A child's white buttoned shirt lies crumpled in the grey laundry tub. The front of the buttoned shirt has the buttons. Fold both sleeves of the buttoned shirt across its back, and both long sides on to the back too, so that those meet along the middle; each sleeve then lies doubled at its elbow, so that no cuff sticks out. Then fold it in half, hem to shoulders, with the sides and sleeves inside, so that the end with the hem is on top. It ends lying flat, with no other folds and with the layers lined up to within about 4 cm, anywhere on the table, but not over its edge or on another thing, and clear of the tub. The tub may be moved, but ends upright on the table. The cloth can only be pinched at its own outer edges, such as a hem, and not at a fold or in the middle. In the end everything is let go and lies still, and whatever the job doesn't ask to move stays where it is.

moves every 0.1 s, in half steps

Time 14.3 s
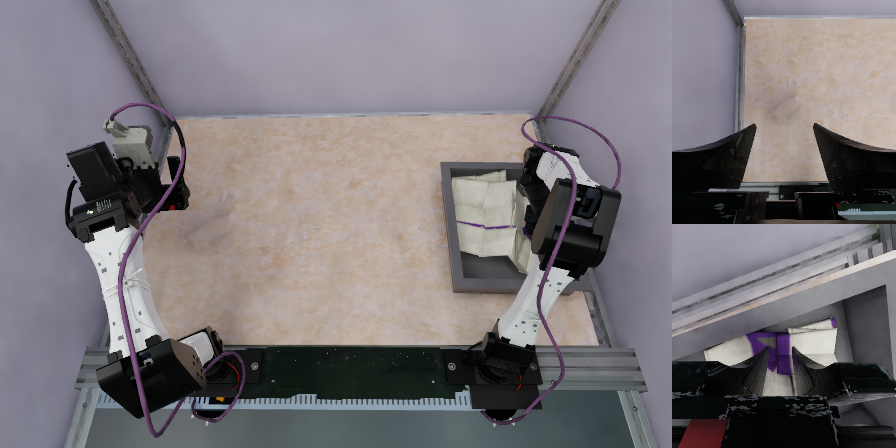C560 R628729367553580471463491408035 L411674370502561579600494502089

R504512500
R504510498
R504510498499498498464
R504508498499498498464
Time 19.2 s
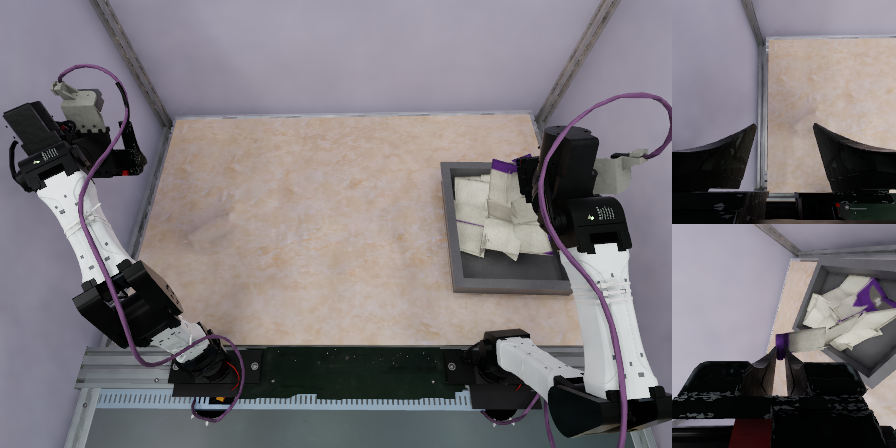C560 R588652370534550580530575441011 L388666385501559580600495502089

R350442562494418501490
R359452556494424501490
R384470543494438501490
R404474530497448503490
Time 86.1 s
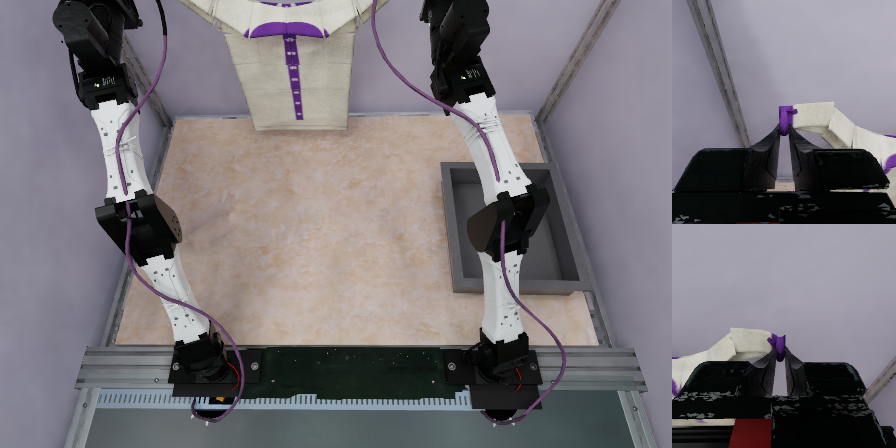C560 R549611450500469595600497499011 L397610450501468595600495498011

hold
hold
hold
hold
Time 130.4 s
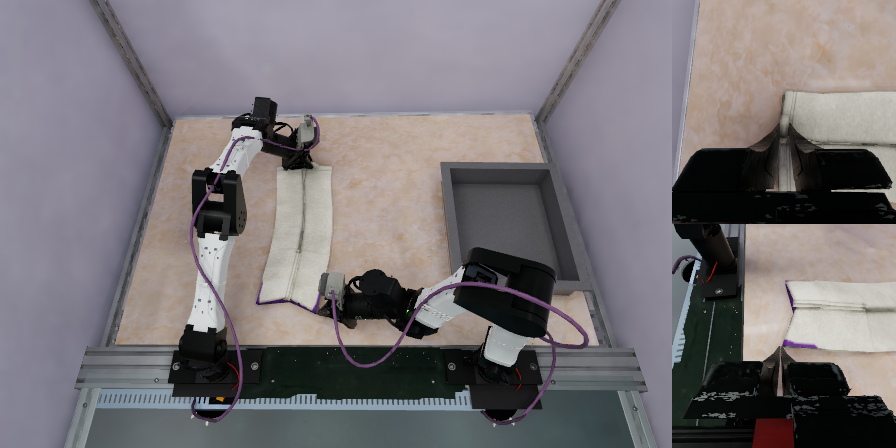C560 R485730322408538512513501599000 L482733431580559512509508401013

R497466497505492511500 L499506498
R495464498506492513500 L499506498
R493460499506492515500 L499506498
R494464501507494512500 L501506497
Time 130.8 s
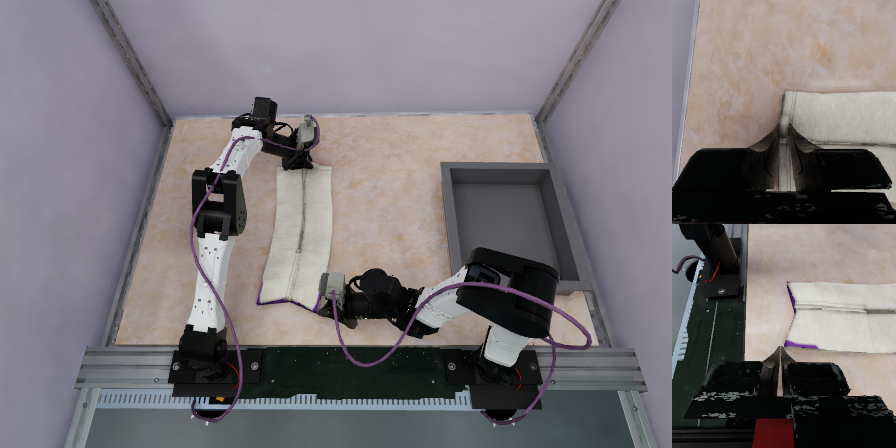C560 R485729321408538510511500599000 L482733431580559512509508401013

R496472502507496510500 L499506498
R498484501503498507500 L499506498
R500494500 L499506498
L499506498
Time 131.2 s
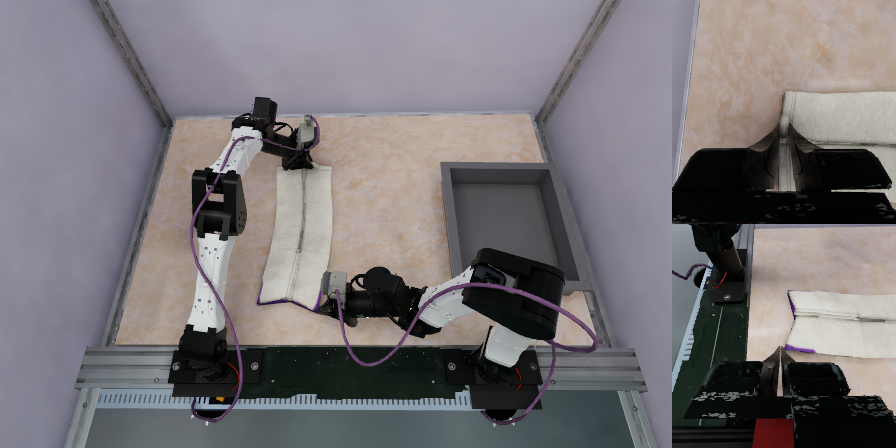C560 R485726321406534509510499600000 L482733431580559512509508401013

L499506498
L499506498
L499506498
L499506498
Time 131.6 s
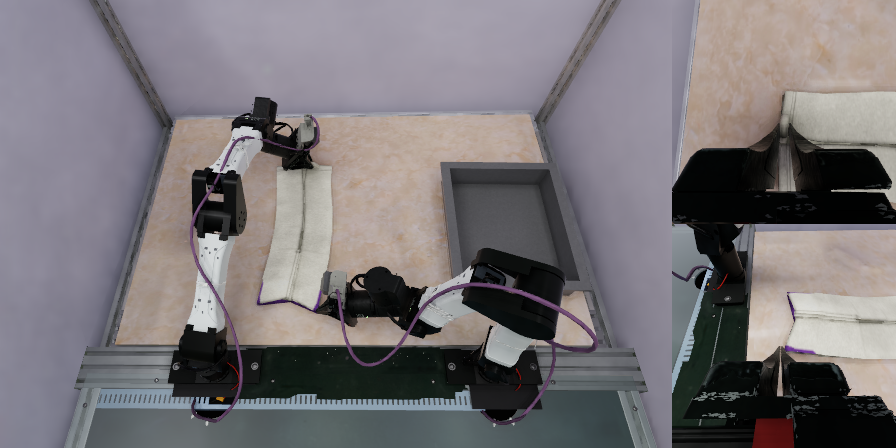C560 R484726321406533509510499600000 L482733431580559512509508401012

L499506498
R484504503499522498500 L502506499
R467504505499542498500 L501506497
R452506510500560500500 L499506498
R444504516500570500500 L499506498
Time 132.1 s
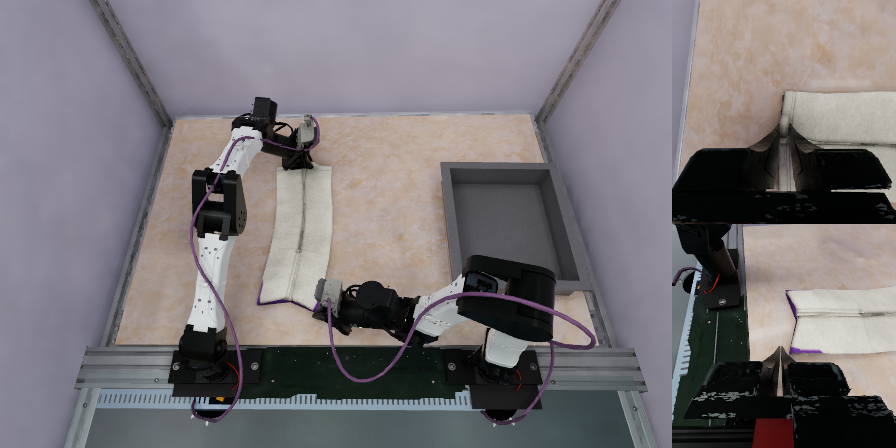C560 R481728319409536522522498597000 L482733431580559512509508401012

R455506532500560504500 L499506498
R473510538501546506500 L499506498
R493526534500530504500 L499506498
R494532522500518504500 L499506498
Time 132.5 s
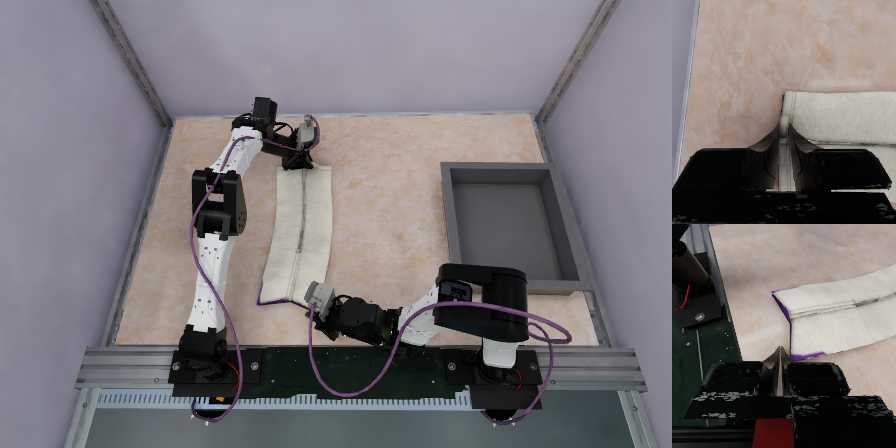C560 R478731322415536538539497592000 L482733431580559512509508401012

R489526515501512506500 L499506498
R489524511501508506500 L499506498
R492516508500506504500 L499506498
R496516506500506500500 L499506498
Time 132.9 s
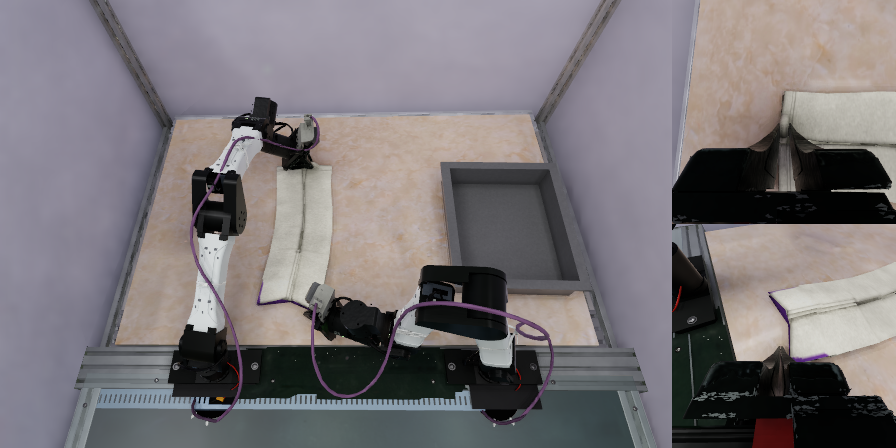C560 R476733323414532540542498591000 L482733431580559512509508401012

R500516504498506496500 L499506498
R502516504498506496500 L499506498
R502516504498506494500 L501506497
R502516504498506494500 L499506498
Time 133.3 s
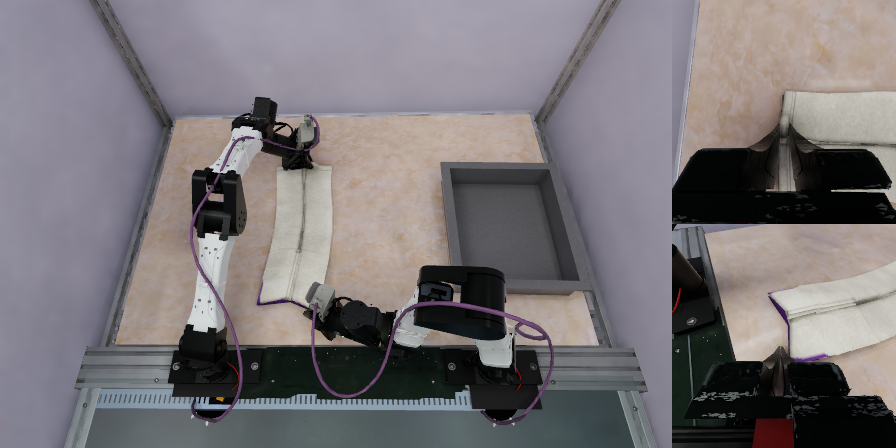C560 R476733323414531541542498591000 L482733431580559512509508401012

R501516502498504494500 L499506498
R501516502498502494500 L499506498
R502516499499502494500 L499506498
R503516497499500494500 L499506498
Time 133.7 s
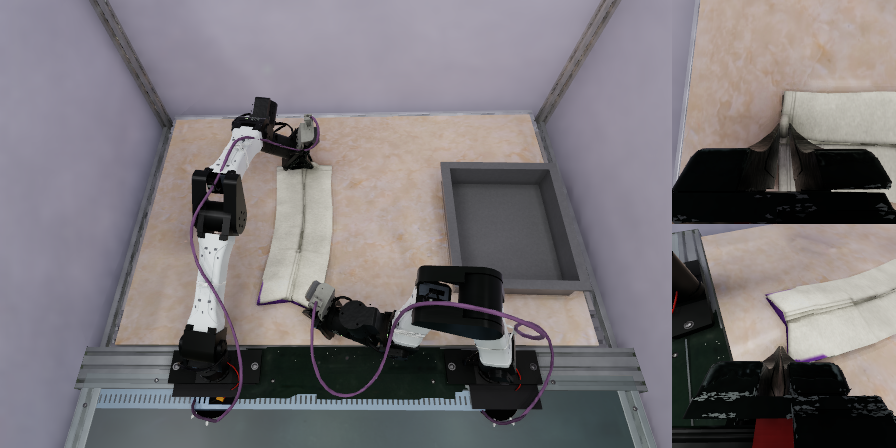C560 R476733324415531543545498590000 L482733431580559512509508401012

R503516497499500494500 L499506498
R505516496499498494500 L499506498
R505516496499498492500 L499506498
R507516495499498492500 L499506498
R506514493499498492500 L501506497
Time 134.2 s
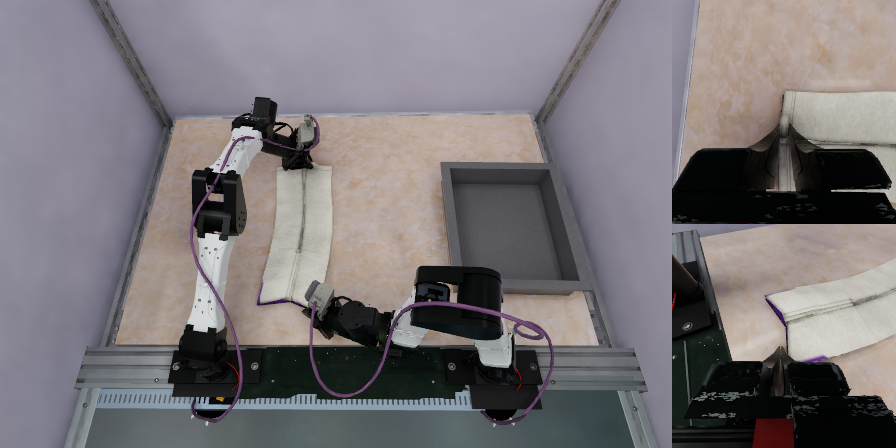C560 R476733324415530543545498589000 L482733431580559512509508401012

R507516495499498492500 L500490496511500500490
R507514495498498494500 L499472492522498501490
R507514495498498494500 L497442484540498502490
R507514495498498494500 L498412479550498505490
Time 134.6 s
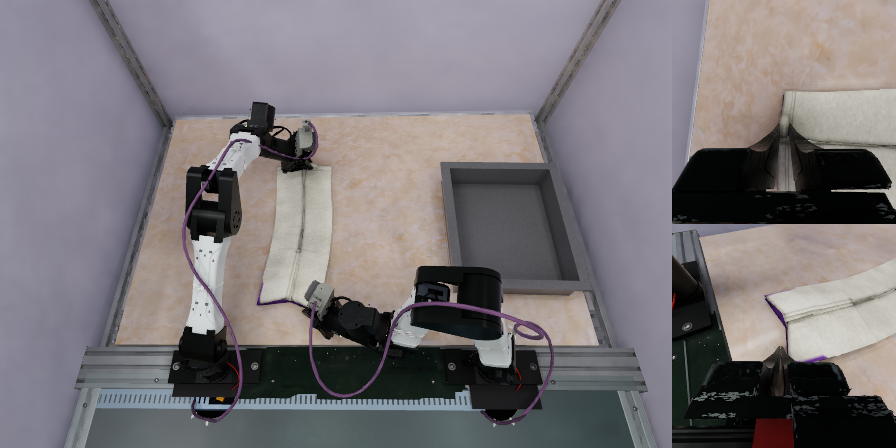C560 R476733324415531544545498589000 L481733429580557517509518402012

R507514495498498494500 L500374470557498506490
R507514495498498494500 L505336472564500503490
R507516495498498494500 L507298466569504499490
R507514495498498494500 L512278451567506495490
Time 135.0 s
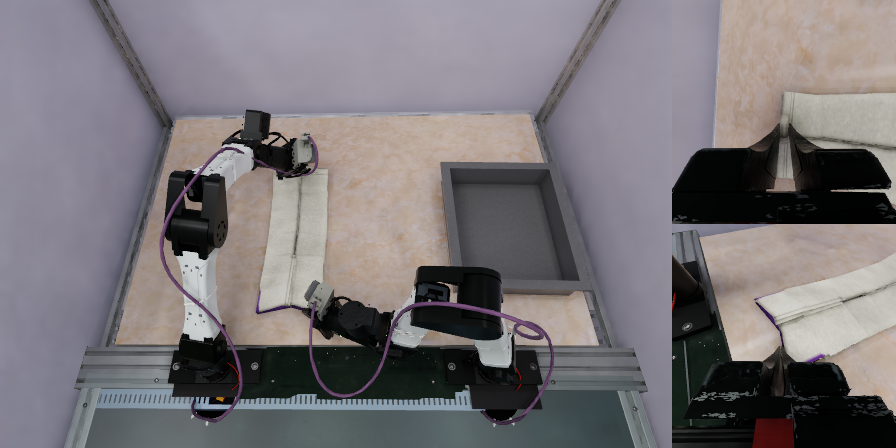C560 R476733324415531544545498589000 L479725421577558526508532406012

R507516495498498494500 L510286433566506496490
R507514495498498494500 L506302417563506495490
R507514495498498494500 L504326398559508494490
R507514495498498494500 L501342386554508494490
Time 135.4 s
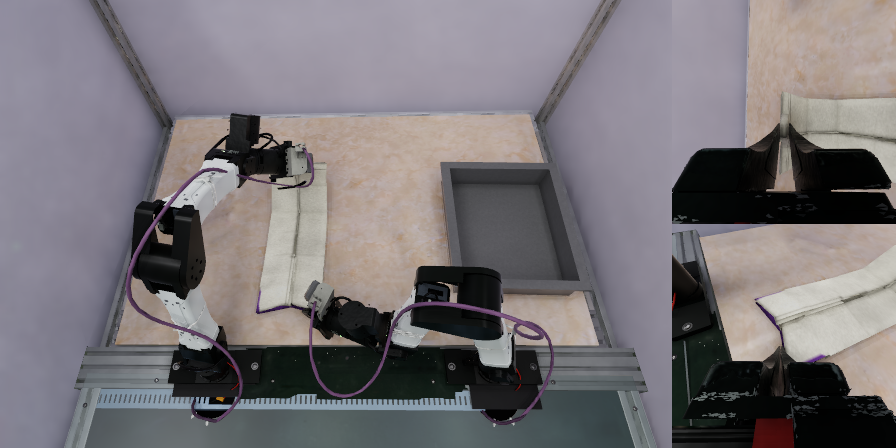C560 R476733324415531544545498589000 L479703407578552536505551414012

R507514495498498494500 L500370374550508496490
R507514495498498494500 L499390366548508495490
R507514495498498494500 L498420359541510495490
R507514495498498494500 L498442357538508492490
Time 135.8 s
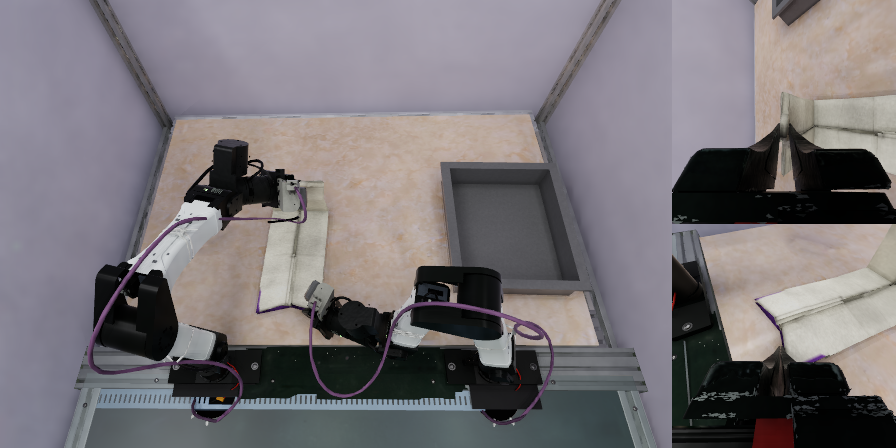C560 R476733324415531544545498589000 L478692382579546539501564423012

R507514495498498494500 L497472362532508493490
R507514495498498494500 L498496364527508493490
R507514495498498494500 L498518374523506492490
R507514495498498494500 L498536383520504491490
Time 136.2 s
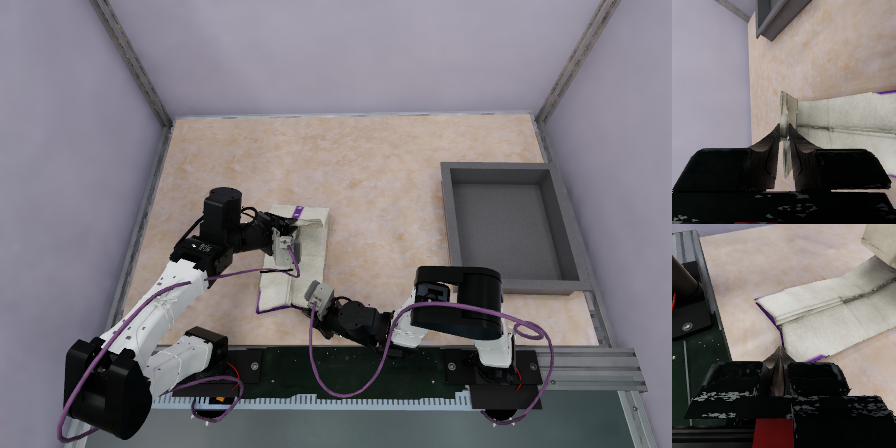C560 R476733324415531544545498589000 L478698359581544538496569428012

R507514495498498494500 L497550392516502491490
R507514495498498494500 L498556399511498491490
R507514495498498494500 L498550409509496490490
R507514495498498494500 L498546418509494490490
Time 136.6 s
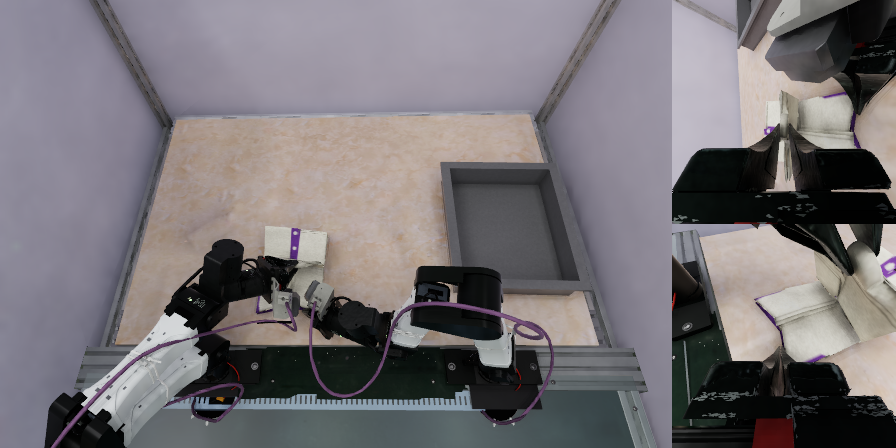C560 R476733324415531544545498589000 L478711340583543536493572431012

R506514493498498494500 L494534435504492489490
R507514495498498494500 L492532445499488492490
R507514495498498494500 L489522464495488493490
R507514495498498494500 L489520474494486496490
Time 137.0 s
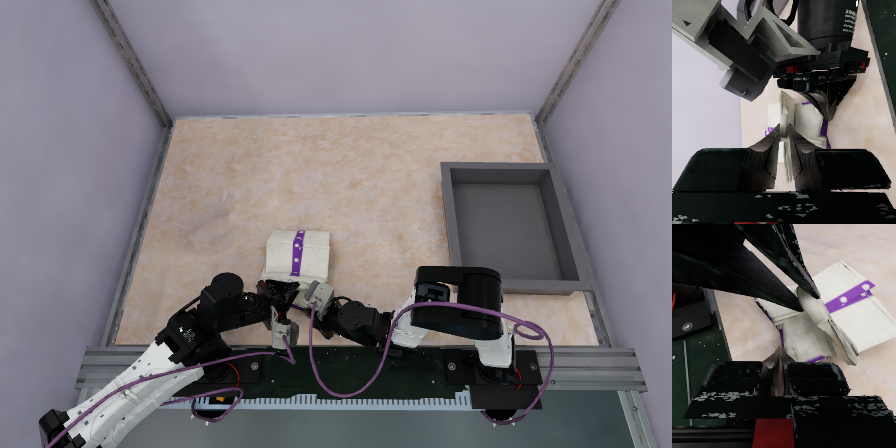C560 R476733324415531544545498589000 L478715330585540536493575434012

R507514495498498494500 L488512492494486496490
R507514495498498494500 L490508502496488495490
R507514495498498494500 L493502505495490493490
R507514495498498494500 L498496505499492492490
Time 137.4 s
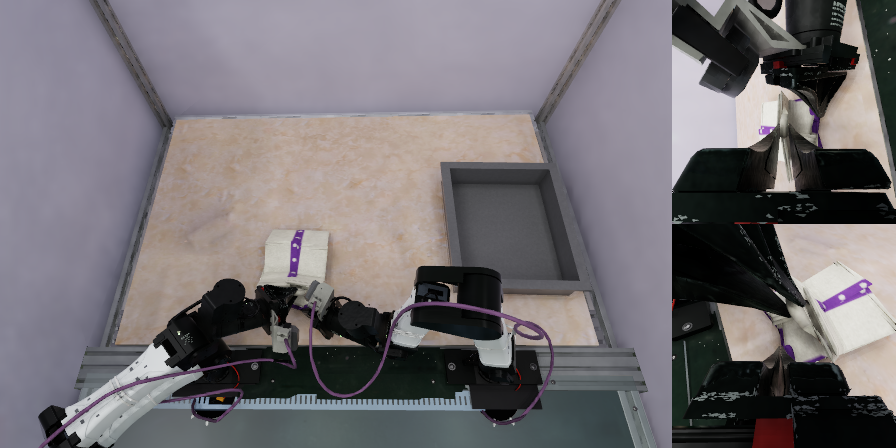C560 R476733324415531544545498589000 L477718329582543537493573432012

R507514495498498494500 L501490506500494489490
R507514495498498494500 L502486506502494488490
R507514495498498494500 L504484505502496488490
R507514495498498494500 L504484505502498490490
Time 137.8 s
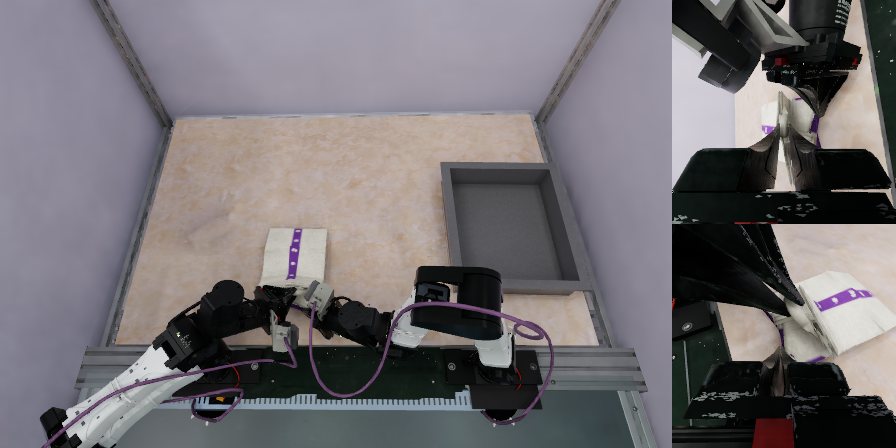C560 R476733324415531544545498589000 L476718329582541539496572431012

R507514495498498494500 L504488505504498494490
R507514495498498494500 L504490505505500496490
R507514495498498494500 L503490503
R507514495498498494500 L503492501
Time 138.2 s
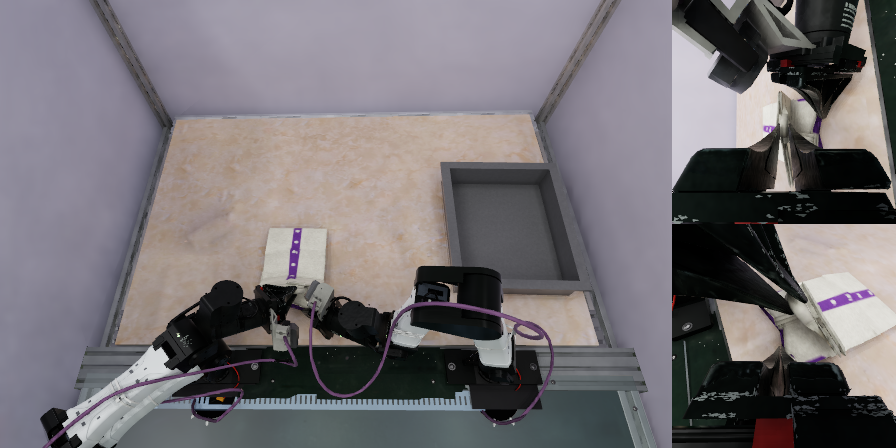C560 R476733324415531544545498589000 L477717330583539540498573431012

R507514495498498494500 L503494501
R507514495498498494500
R507514495498498494500
R507514495498498494500
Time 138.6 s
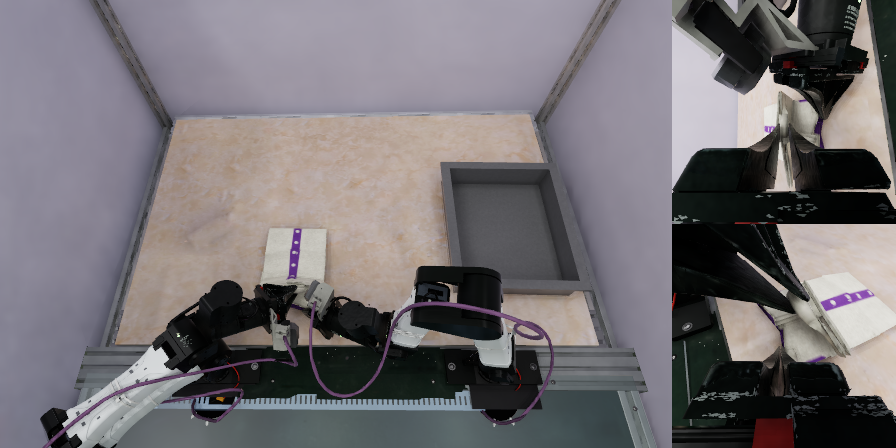C560 R476733324415531544545498589000 L477716330583539540499573432012

R507514495498498494500
R507514495498498494500
R518504490498496494500
R530494483498496494500
R561474480499486494500
R588452477499478494500
R613428491499470498500 L500500500500500500514
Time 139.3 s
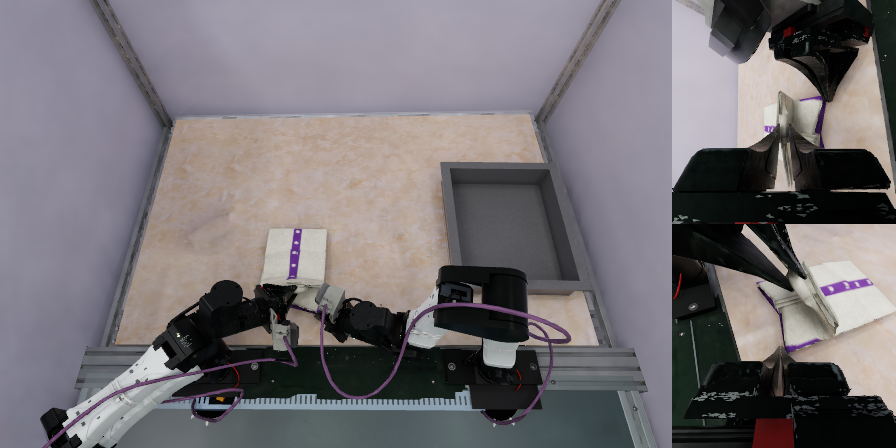C560 R485732321415537538541498591000 L477717330583539540499573432012

R619404508502466506500
R621394524502468510500 L498490501496500500527
R622404521503466507500 L497480499489500500516
R626422514498478496514 L494440501472502501511
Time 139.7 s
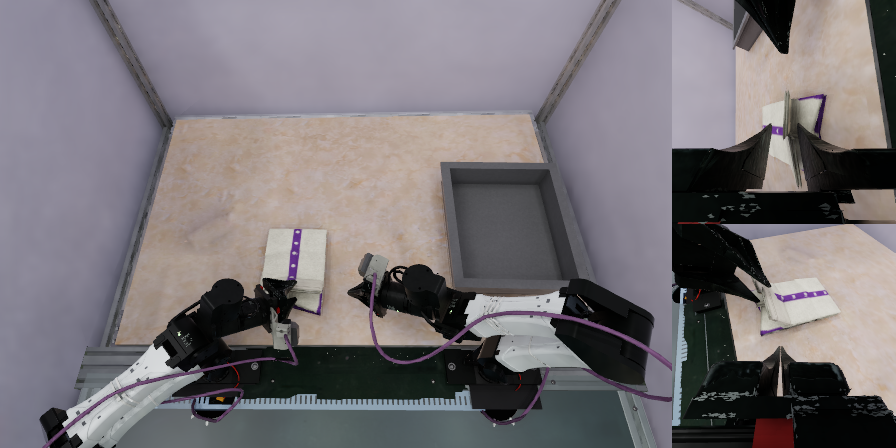C560 R505714331412531535537499593000 L476716330582541539498571430039

R631442505492490486508 L489398500459502500500
R630448499486510478515 L472376501446494495500
R625434507481526476506 L460384493438492492500
R627426517481540476516 L428428485433478485500
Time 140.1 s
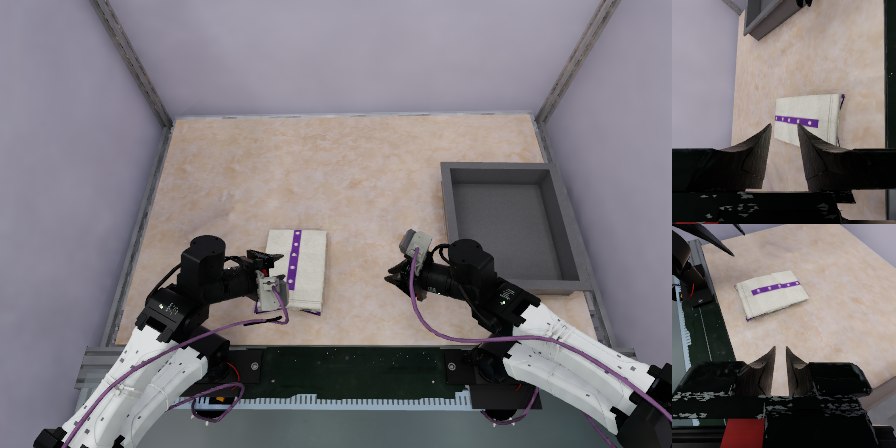C560 R526701335419538544548500588017 L470695338579546541509557418040

R634428523480548474510 L409462480433466481500
R637436526480554474516 L397486477435456476500
R640434527483556475510 L399488474440454471500
R621434524487548480513 L406478479445454467500
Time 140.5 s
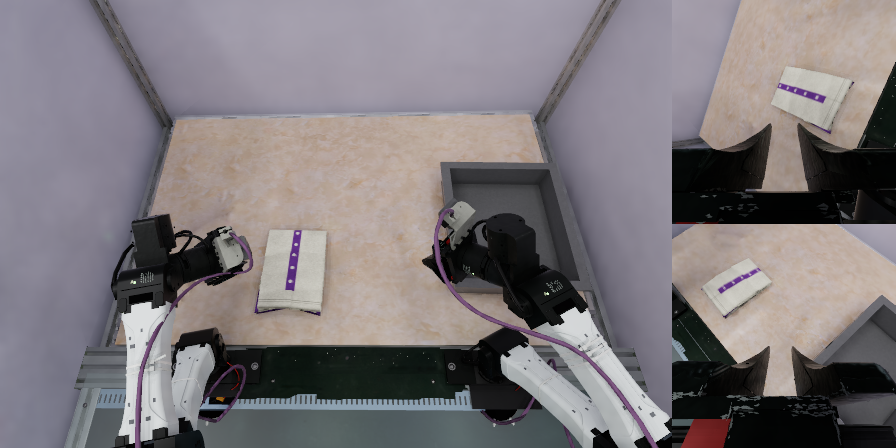C560 R547690341441553561573502569035 L448691343565554554543532416040

R603440521490540482507 L410472484449452463500
R562462513494522487505 L421468488456452462500
R535474505501510491500 L427464492461450465500
R512480503507500497500 L453466492470460470500
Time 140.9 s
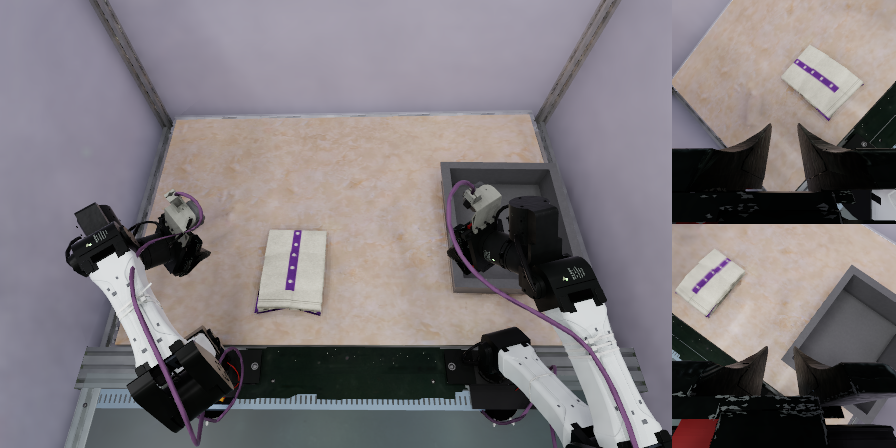C560 R558687342455563563583502556040 L429688346554559560569509429040

R505474507513498499500 L472468490476468473500
R499468513518498501500 L499478483482480477500
R499464518519498503500 L513486479485488480500
R497464519520498502500 L519490479487492484500
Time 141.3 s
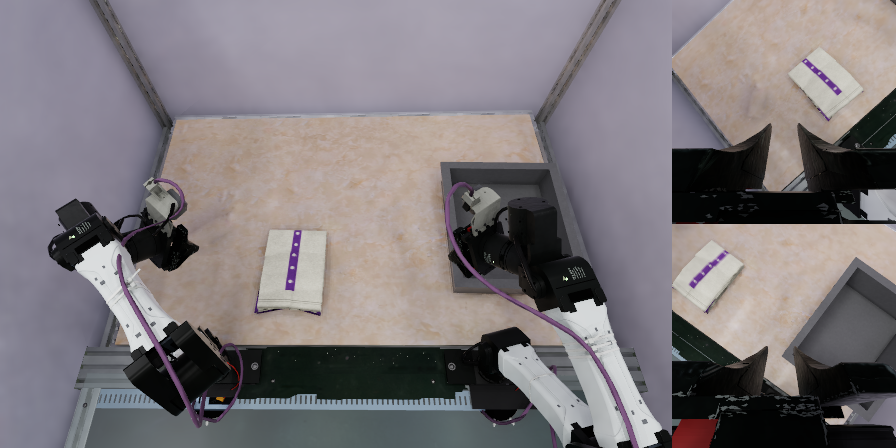C560 R559688341456565562582502557040 L424686347552559562576502435040

R497464519521498504500 L519490479489494485500
R497464519519498505500 L517490480490494487500
R496470517517498504500 L518490481491496489500
R495476513512498503500 L517492484492496491500
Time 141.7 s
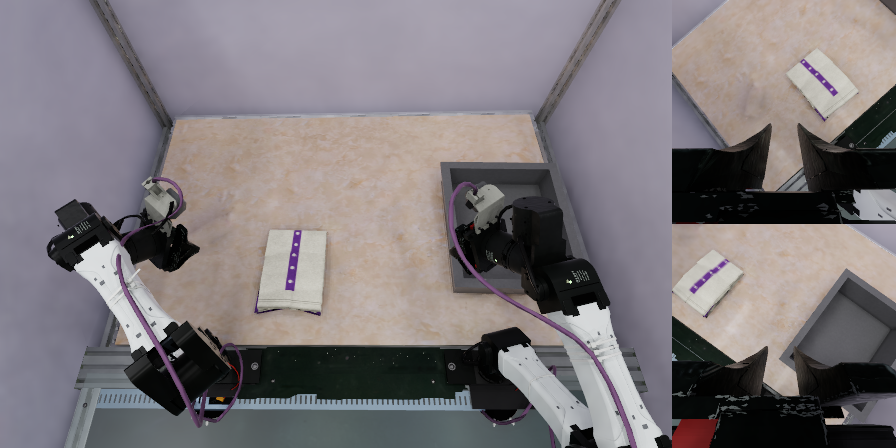C560 R559685343456561566583499556040 L425686346552559562577499436040

R494488507508498503500 L514494487494498492500
R494496502 L511496489497498493500
L508496494
R497506497 L504496498
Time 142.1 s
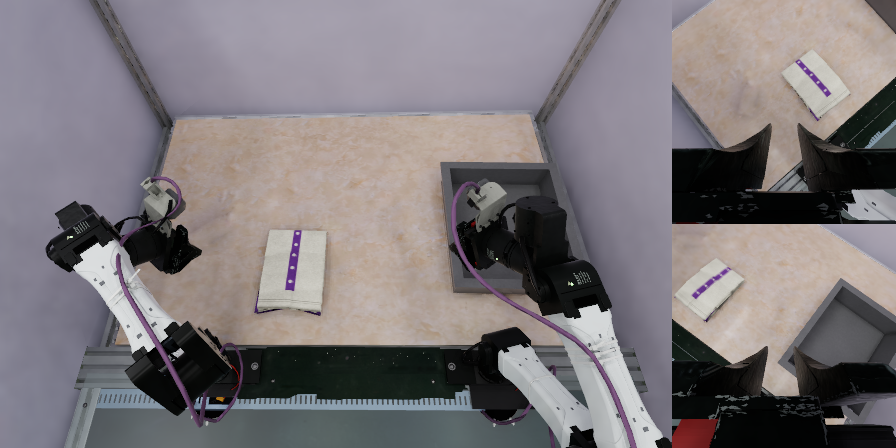C560 R558682344455557568582498557040 L426685344553559560578494437040

R498508496 L503496501
R501508497 L502498504
R501508497 L502498504
R501508497 L502498504
